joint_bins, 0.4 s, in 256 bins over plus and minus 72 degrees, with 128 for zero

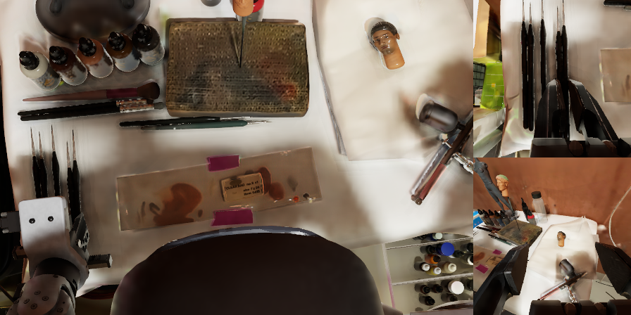R joints 15 -16 -70 -38 22 49 80, 170 -281 198, 88 39 -28, 38 -92 -8, 80. L joints 39 44 6 -45 -51 38 24, 151 213 19, 64 0 -77, 1 -100 0, 11. Camera 92 11 719, 16 -2 -99, -11 -99 0

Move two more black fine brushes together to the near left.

128 128 128 128 128 128 128 255 128 128 126 131 130 126 127 0
